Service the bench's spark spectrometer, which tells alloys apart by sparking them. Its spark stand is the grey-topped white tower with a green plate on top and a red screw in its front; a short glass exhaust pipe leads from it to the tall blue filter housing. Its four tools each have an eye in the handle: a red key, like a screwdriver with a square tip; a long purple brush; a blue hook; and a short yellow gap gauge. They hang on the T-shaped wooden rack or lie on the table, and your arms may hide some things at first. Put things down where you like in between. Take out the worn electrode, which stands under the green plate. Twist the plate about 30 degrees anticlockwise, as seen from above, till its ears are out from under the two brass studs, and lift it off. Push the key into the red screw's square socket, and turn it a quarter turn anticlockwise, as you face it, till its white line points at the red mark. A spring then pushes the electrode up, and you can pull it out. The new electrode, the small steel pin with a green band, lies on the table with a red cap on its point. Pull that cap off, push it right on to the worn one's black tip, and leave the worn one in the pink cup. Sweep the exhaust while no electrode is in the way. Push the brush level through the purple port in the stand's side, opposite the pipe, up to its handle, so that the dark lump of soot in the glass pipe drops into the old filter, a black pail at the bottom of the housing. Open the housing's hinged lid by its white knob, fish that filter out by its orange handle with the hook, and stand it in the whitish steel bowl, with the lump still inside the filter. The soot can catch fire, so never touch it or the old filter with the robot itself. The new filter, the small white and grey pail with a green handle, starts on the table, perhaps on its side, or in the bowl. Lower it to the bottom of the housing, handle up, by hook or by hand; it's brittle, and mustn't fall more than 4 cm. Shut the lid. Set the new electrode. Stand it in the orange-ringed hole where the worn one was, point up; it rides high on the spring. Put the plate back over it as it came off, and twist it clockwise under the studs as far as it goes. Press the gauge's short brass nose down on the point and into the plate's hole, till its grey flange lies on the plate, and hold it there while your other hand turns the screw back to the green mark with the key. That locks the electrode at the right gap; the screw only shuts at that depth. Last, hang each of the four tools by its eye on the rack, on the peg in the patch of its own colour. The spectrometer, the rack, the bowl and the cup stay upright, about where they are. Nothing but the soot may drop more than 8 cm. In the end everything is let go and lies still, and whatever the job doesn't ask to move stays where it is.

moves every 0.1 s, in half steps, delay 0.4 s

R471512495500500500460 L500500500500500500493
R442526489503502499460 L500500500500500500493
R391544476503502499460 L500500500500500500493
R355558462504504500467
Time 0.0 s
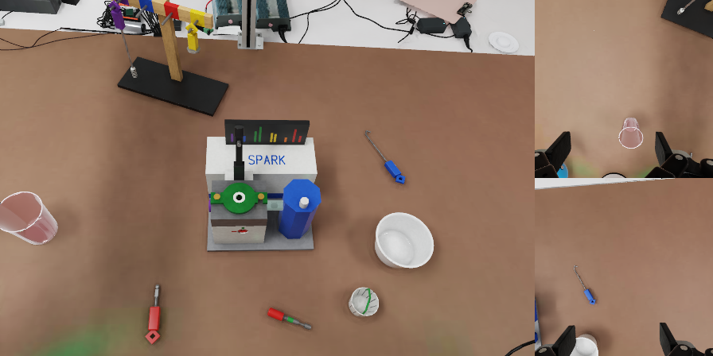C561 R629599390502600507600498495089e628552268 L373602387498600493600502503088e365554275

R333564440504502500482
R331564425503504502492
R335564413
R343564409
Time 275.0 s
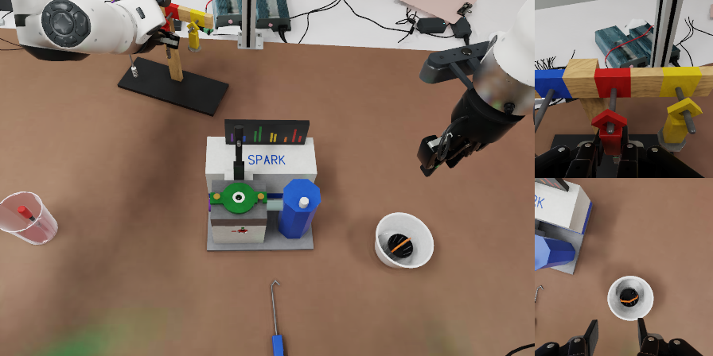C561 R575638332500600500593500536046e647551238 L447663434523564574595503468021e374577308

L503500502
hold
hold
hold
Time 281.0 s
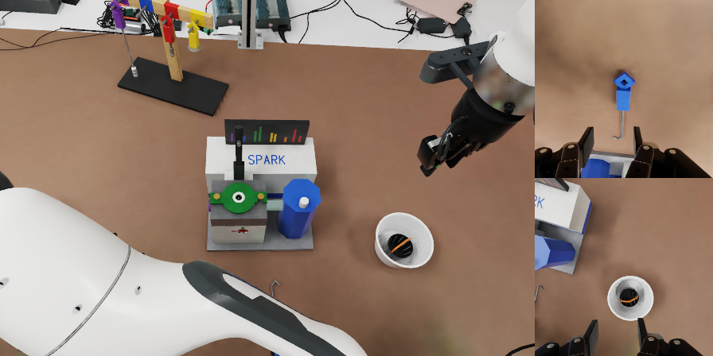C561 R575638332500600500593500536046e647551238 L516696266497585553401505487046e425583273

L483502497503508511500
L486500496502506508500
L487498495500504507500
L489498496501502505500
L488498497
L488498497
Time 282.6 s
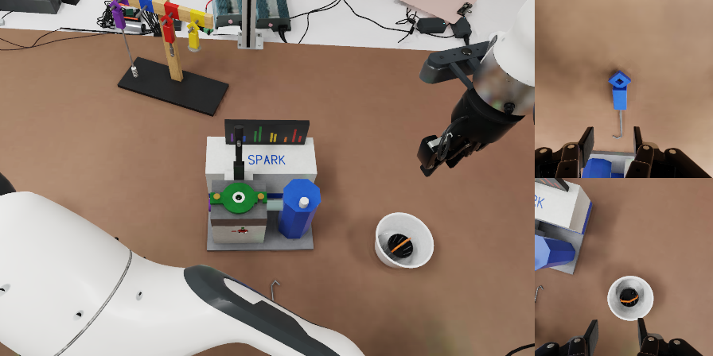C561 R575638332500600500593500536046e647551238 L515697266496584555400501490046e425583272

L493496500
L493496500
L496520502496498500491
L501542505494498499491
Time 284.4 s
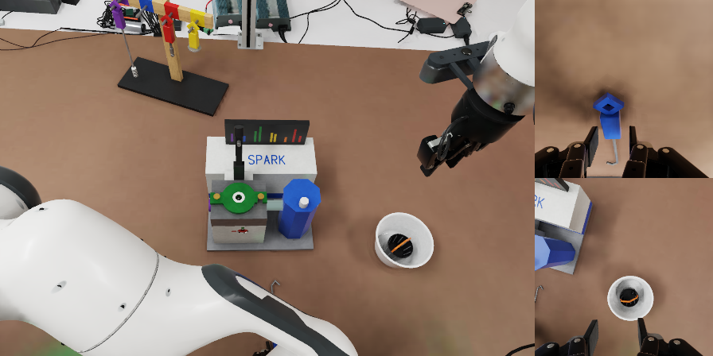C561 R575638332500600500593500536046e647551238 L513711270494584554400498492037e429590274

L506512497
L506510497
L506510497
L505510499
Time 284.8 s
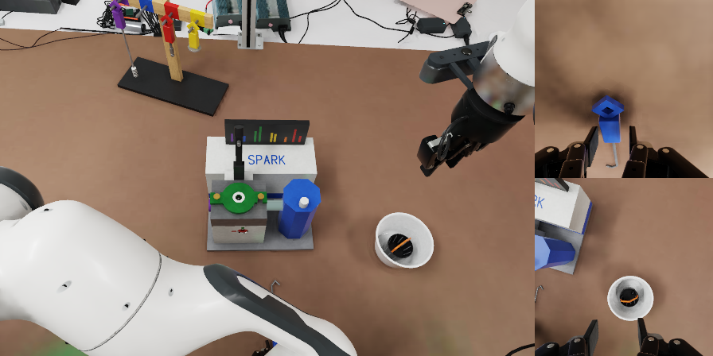C561 R575638332500600500593500536046e647551238 L513713271493584554400497492037e429590274

L505510499
L505510499
L505510499
L505510499
L506510497
L505508496
L502506497
L502502497
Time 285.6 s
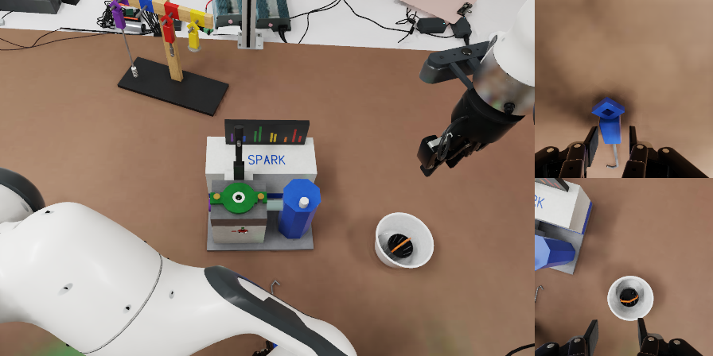C561 R575638332500600500593500536046e647551238 L513713271494584554400498492037e429591274

hold
hold
hold
hold
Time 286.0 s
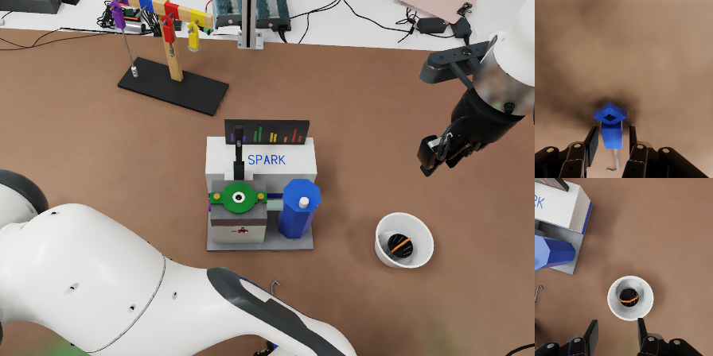C561 R575638332500600500593500536046e647551238 L514714270494584554400499491037e430592274

L501498498499500497463
L501498498498500499463
L499498497498500499465
L499498497498500499479
L499498497498500499479
L499498497498500499479
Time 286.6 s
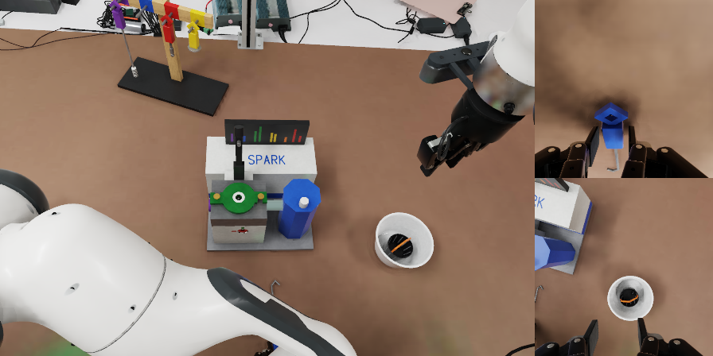C561 R575638332500600500593500536046e647551238 L514714270495584555400499491020e430592274

hold
hold
hold
hold
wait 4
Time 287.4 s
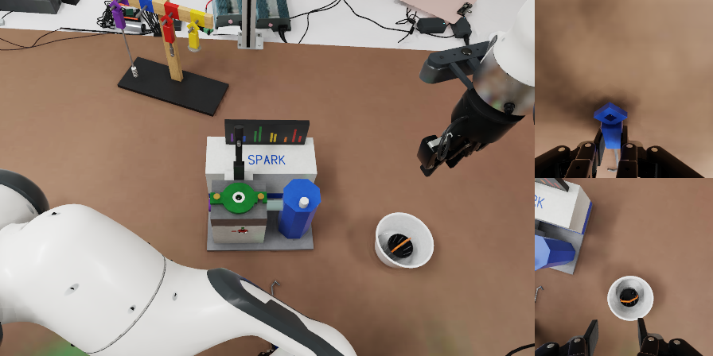C561 R575638332500600500593500536046e647551238 L514714270495584554400500491020e430592274

L489468498499500502490
L481436496500500504490
L465386505501488494490
L448344518504474481490
L422314538506460469490
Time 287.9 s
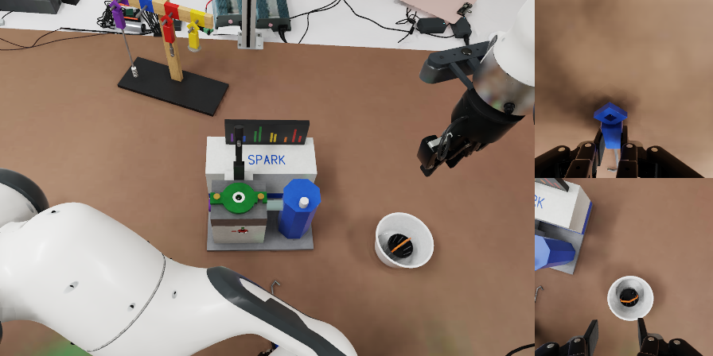C561 R575638332500600500593500536046e647551238 L514714270495584554400500490020e429591275

L402302554510452462490
L384308569512448459490
L374320577513446457490
L367334589513446454490
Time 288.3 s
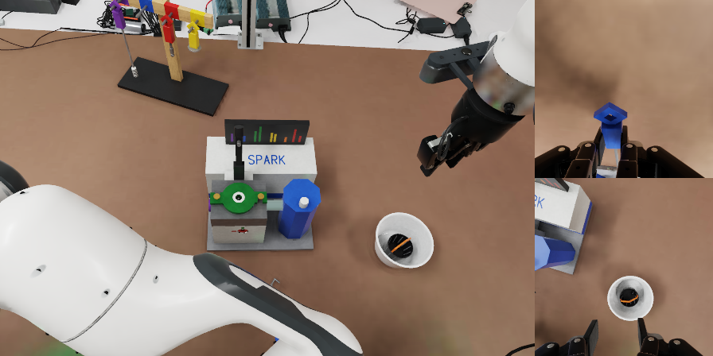C561 R575638332500600500593500536046e647551238 L514702270496585552402506483020e424584275

L366342600513446454490
L362354610514446452490
L359360615515444453490
L359370624516444452490
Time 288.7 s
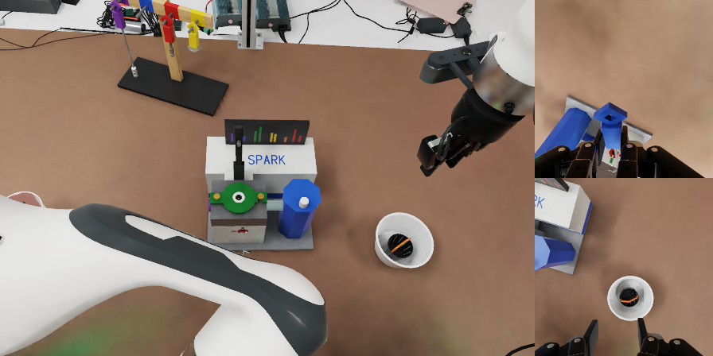C561 R575638332500600500593500536046e647551238 L502672280501585553415529456020e401562266

L361376627515444451490
L366390635512446447490
L370404640508446447490
L375424643504446445490
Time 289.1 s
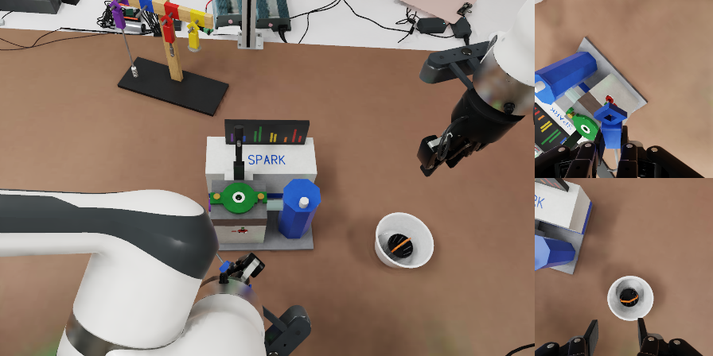C561 R575638332500600500593500536046e647551238 L488656294504583556436545437020e381551247

L382438644501446443490
L396460648499450442490
L405474651497452441490
L413484658497452441490
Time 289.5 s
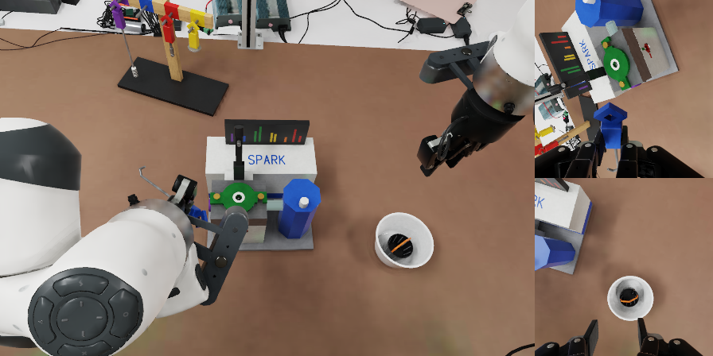C561 R575638332500600500593500536046e647551238 L467640319507577563472562427020e368552227

L418486665497452441490
L428500668497452441490
L437512672495454441490
L448528678493454440490
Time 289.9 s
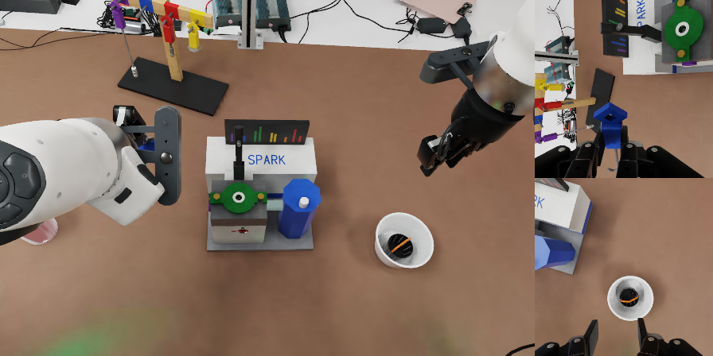C561 R575638332500600500593500536046e647551238 L451636343511575566509565425020e367552226

L457534685493456440490
L470536670493460448490
L482534654494466455490
L493528639495470458490
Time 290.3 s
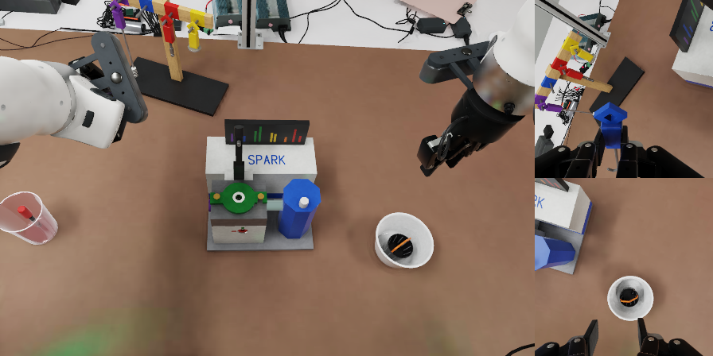C561 R575638332500600500593500536046e647551238 L439637364514572568541559430020e371551235

L499522633496472459490
L502522635498472455490
L503530638498472455490
L501538642497470457490
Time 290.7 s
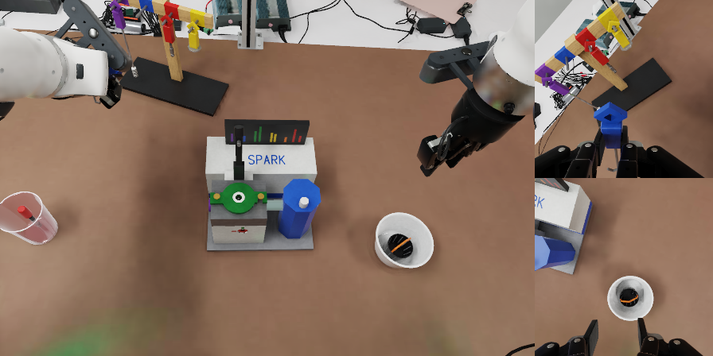C561 R575638332500600500593500536046e647551238 L430646388516570569568543441020e372551260

L503546643497470457490
L508548634498474460490
L510548626499476462490
L511542608500480468490
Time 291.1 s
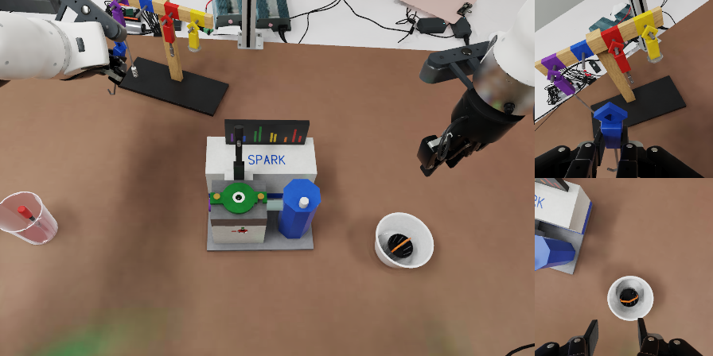C561 R575638332500600500593500536046e647551238 L428651403520567571584526452020e364556280

L510536594500482472490
L509518568502488480490
L510504547503492490490
L509492533505496496490e517512515
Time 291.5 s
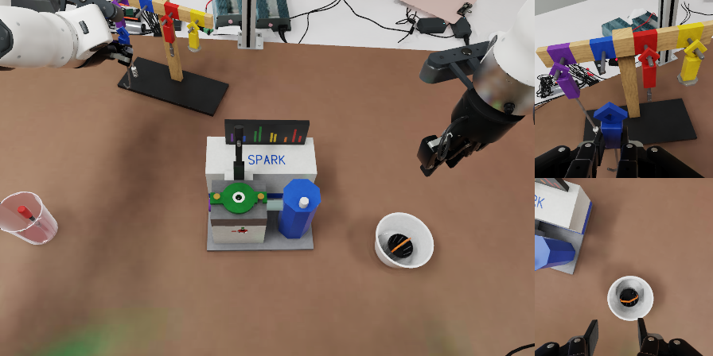C561 R575638332500600500593500536046e647551238 L427658417523565572592510461020e359564295

L508484523505496499490
L508482518
L507482516
L503482515
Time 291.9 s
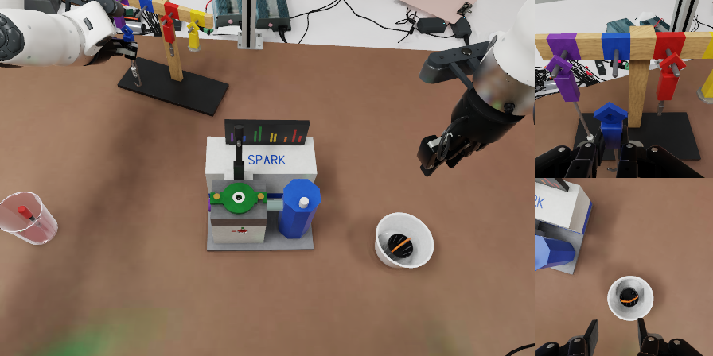C561 R575638332500600500593500536046e647551238 L427664425526564572594500466020e356572303

L498484515
L496484514
L499484513
L499484513
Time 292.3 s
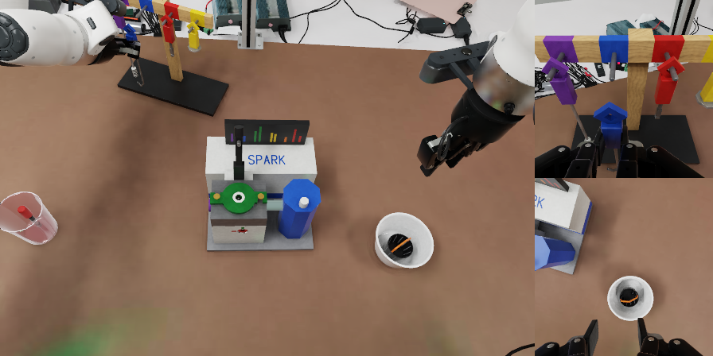C561 R575638332500600500593500536046e647551238 L428664425526564573594500467020e357572304

L499484513
L499484513
L499484513
L499484513
L500484512
L501486505
L502490501
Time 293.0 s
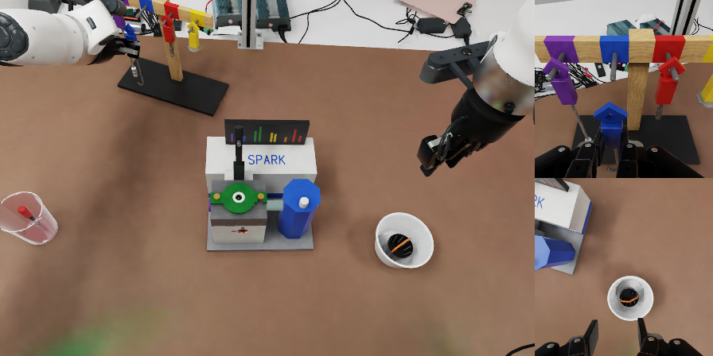C561 R575638332500600500593500536046e647551238 L428664426525563573594500467020e357572304

L499494497
L497496498
L495496497
L497496498
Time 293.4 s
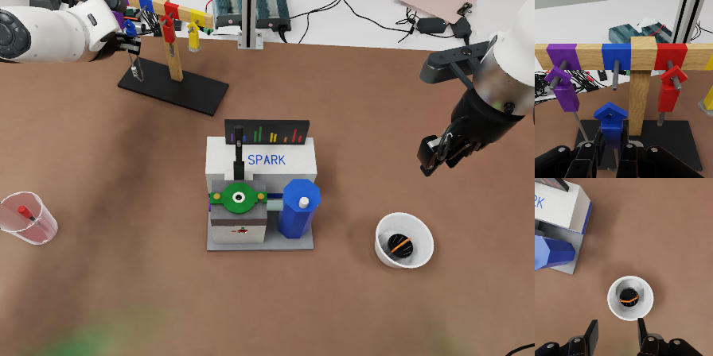C561 R575638332500600500593500536046e647551238 L428662427525562574595500468020e358572304

L498496496
L498496496
L498496496
L502494508
L505494515
L506496517
L510500519
L509504521
L509508521
L509514524496504502490
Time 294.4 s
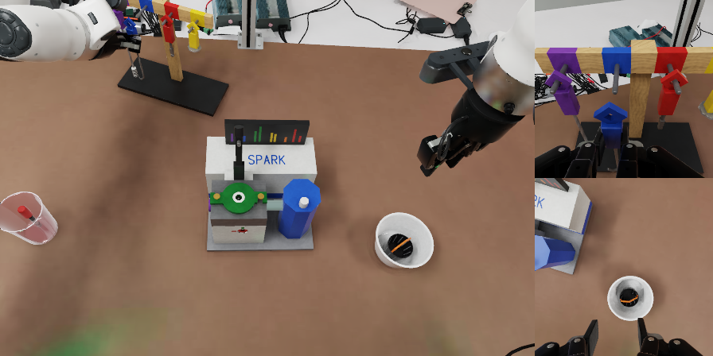C561 R575638332500600500593500536046e647551238 L428661428525562575595501468020e359572304

L510518527496504502490
L510520527496504502490
L508520523
L506518517
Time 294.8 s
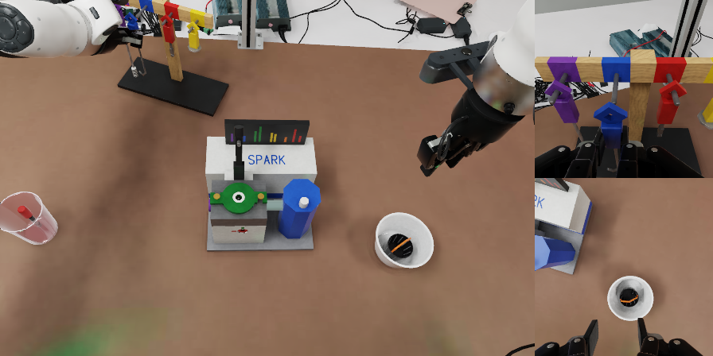C561 R575638332500600500593500536046e647551238 L429660430525561575595500469020e359573305

L504516514
L503514511
L503514511
L503514511
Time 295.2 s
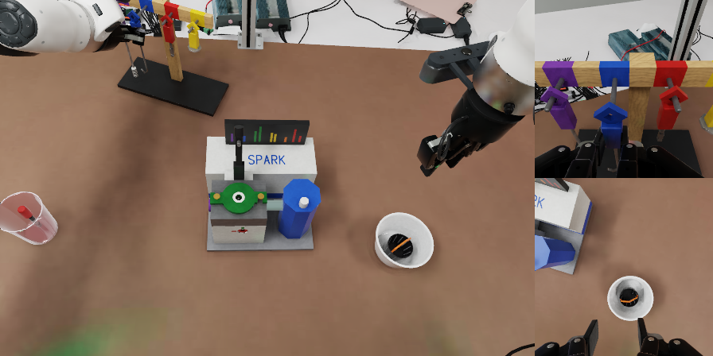C561 R575638332500600500593500536046e647551238 L430660432525562575595501468020e360574306

L502514508
L502512508
L500510507
L500508507
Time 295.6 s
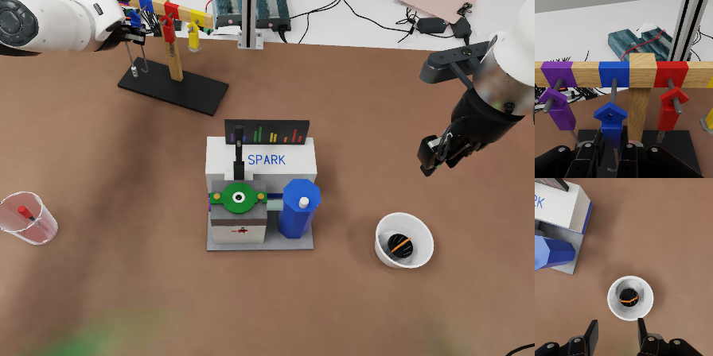C561 R575638332500600500593500536046e647551238 L430660433525562574595500468020e360575306

L500508507
L501508505
L501510505
L501510505
L501510505
L501510505
L501510505
L501508505
L501506505
L501502505
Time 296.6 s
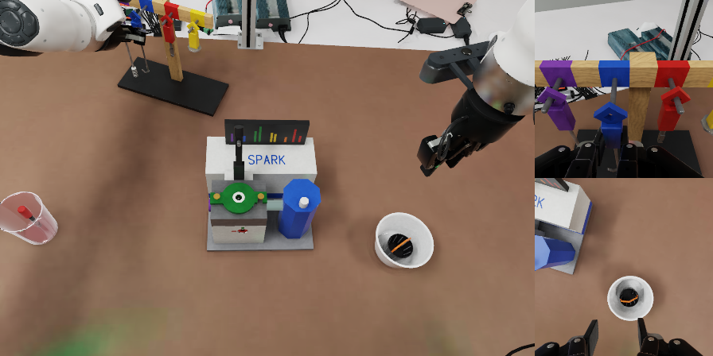C561 R575638332500600500593500536046e647551238 L430661433525562574595500468020e359575307

hold
hold
hold
hold
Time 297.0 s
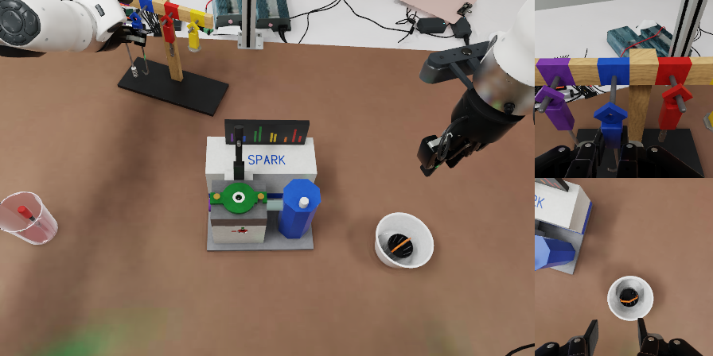C561 R575638332500600500593500536046e647551238 L430662433525563574594501467020e359576308

hold
hold
hold
L502500504499498502490
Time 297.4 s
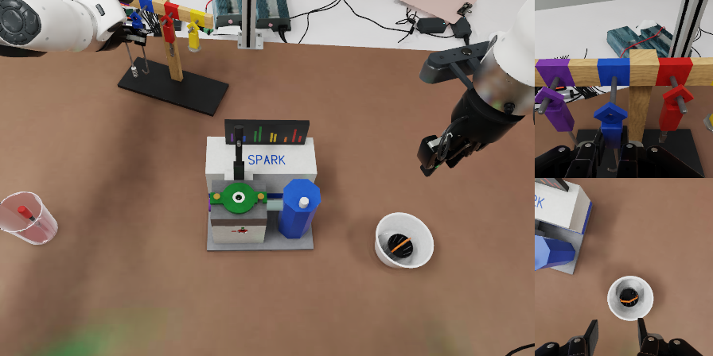C561 R575638332500600500593500536046e647551238 L430662434525563574594501467020e359576308

L503502506
L506502510
L505502512
L506504517
L507504520
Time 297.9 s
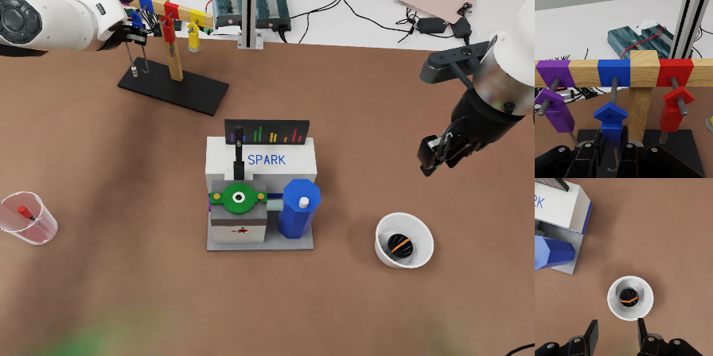C561 R575638332500600500593500536046e647551238 L430662434524563574595501468020e359576308

L506504517
L508504518
L510502519
L509502517
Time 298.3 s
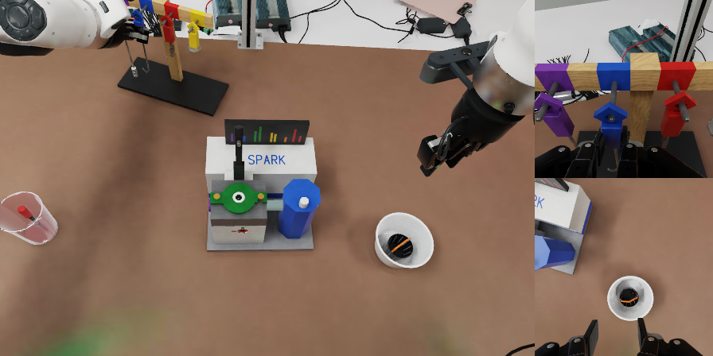C561 R575638332500600500593500536046e647551238 L431662436524563574595502468020e360577309

L507500511
L505500503
hold
hold
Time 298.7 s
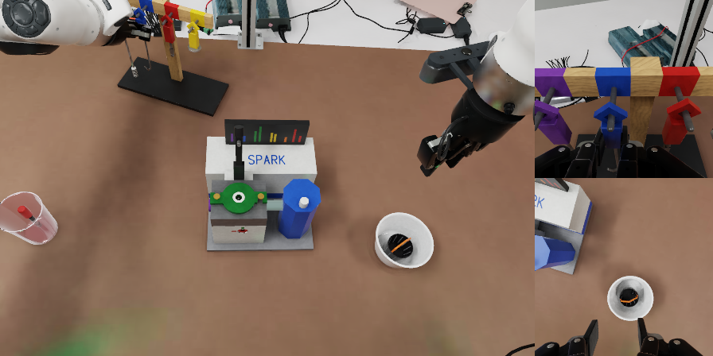C561 R575638332500600500593500536046e647551238 L432663438524563574595502468020e360579310

hold
hold
L502498501501500498526
L500498500501500498526
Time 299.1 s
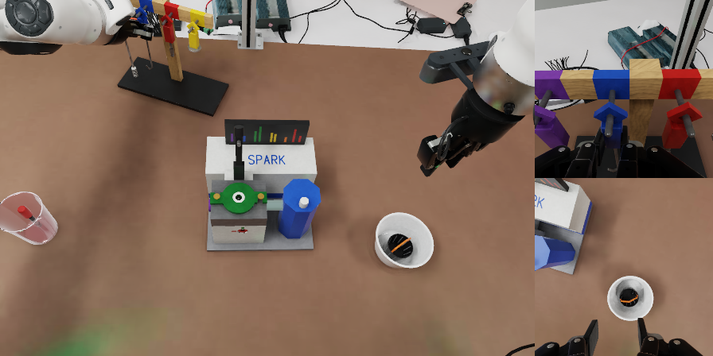C561 R575638332500600500593500536046e647551238 L432663439524563574595502468020e360580311

L500498500501500498526
L500500500501500498516
hold
hold
hold
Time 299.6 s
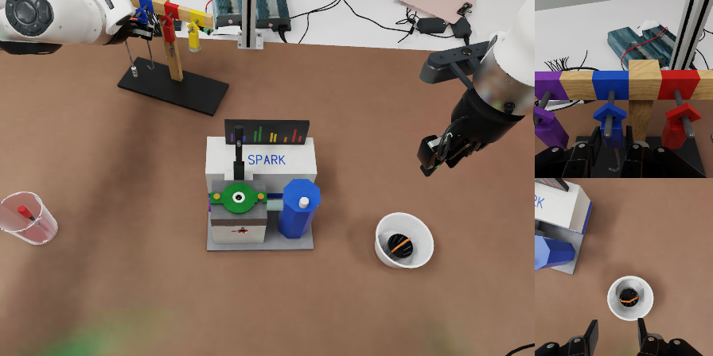C561 R575638332500600500593500536046e647551238 L432663439524563574595502468036e360580311

hold
hold
hold
hold
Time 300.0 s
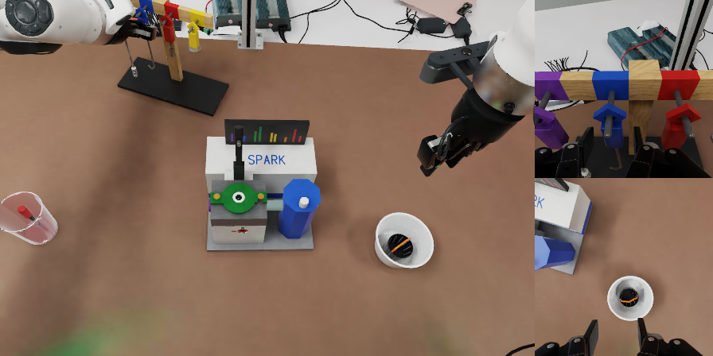C561 R575638332500600500593500536046e647551238 L432663439524563574595502468046e360580311

hold
hold
hold
L490484478
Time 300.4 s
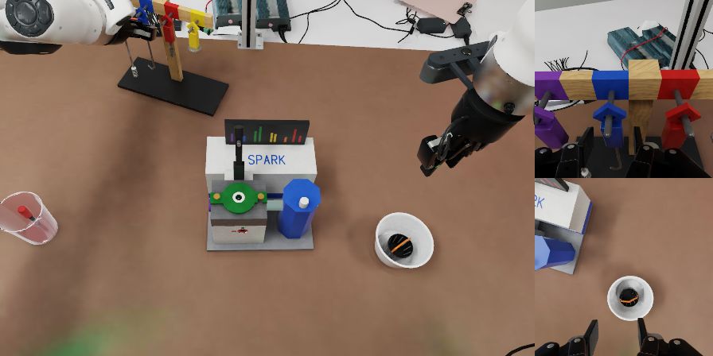C561 R575638332500600500593500536046e647551238 L432663439524563574595502468046e360580311

L481468454498500499500
L468446428
L456428400497496501500
L448420379498494503500
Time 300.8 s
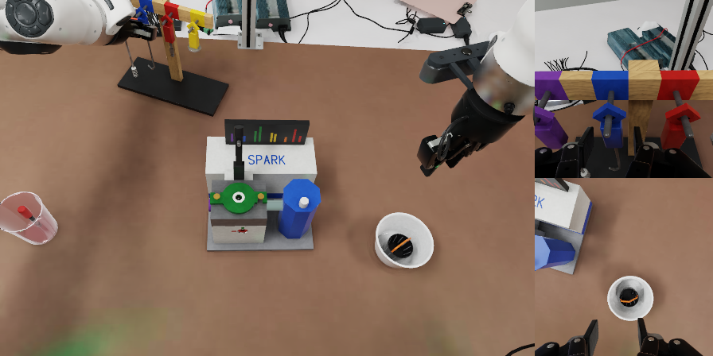C561 R575638332500600500593500536046e647551238 L433663439525563574595501468046e360579310

L443420367497494505500
L445436376497494510500
L449452389497494510500
L462480422497494510500
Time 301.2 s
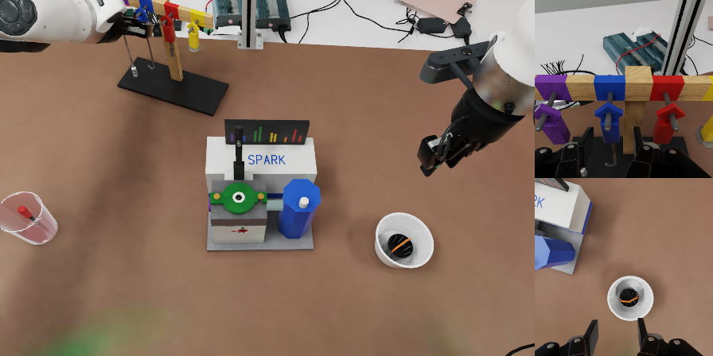C561 R575638332500600500593500536046e647551238 L432656434529561574594497466046e359575306

L475500451495494509500
L484512472494494506500
L488514481495496504500
L486512485497496505500
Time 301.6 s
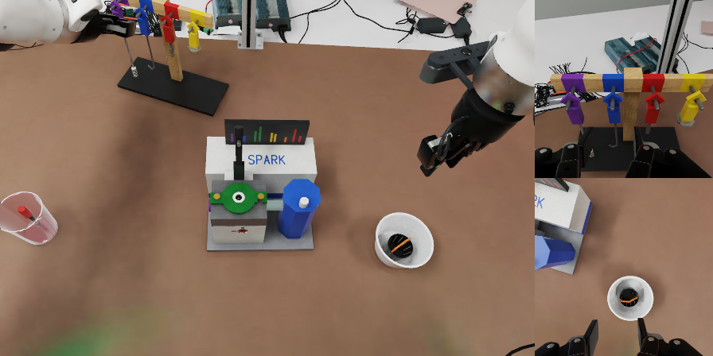C561 R575638332500600500593500536046e647551238 L428646421528561574594499465046e359564294

L485510486497496505500
L485510486497496505500
L485510486497496505500
L485510486497496505500
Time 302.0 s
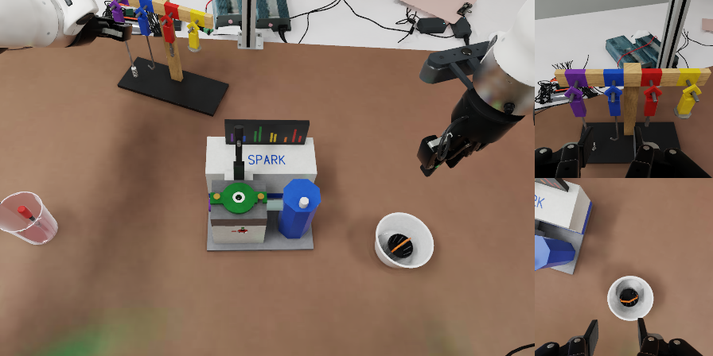C561 R575638332500600500593500536046e647551238 L427645419527561574594499466046e360561290

L485510486497496505500
L485508486497496505500
L488502488
L489496491
L491492492
L492490493
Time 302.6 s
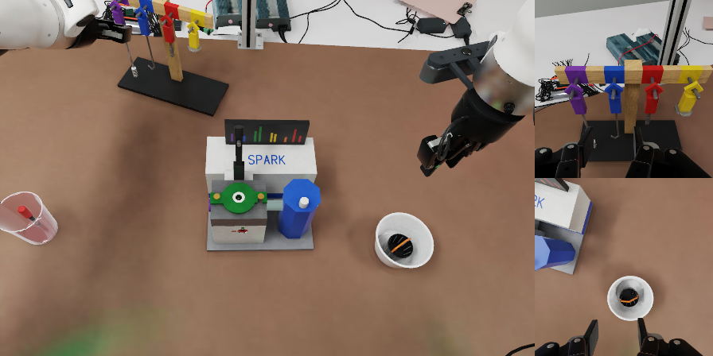C561 R575638332500600500593500536046e647551238 L426647418527562574594499467046e360561290

L492490493
L492490493
L492492493
L492492493
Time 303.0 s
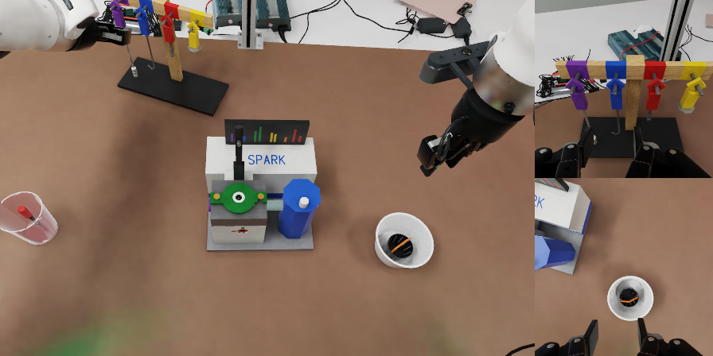C561 R575638332500600500593500536046e647551238 L426648418526563573595499467046e360561290

L492492493
L492492493
L492490493
L492490493
L492490493
L492492493
L494492494
L494492494
L496494495
L496494495
L496494495
L496494495
L496494495
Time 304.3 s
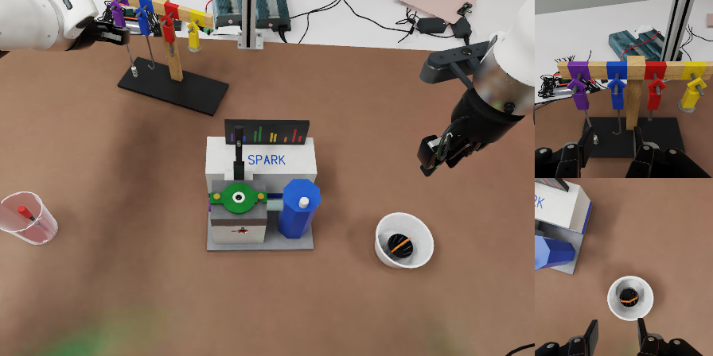C561 R575638332500600500593500536046e647551238 L426647417525563573595500467046e360561290

L496496495
L496496495
L498496496
L497496498
L497496498
L497496498
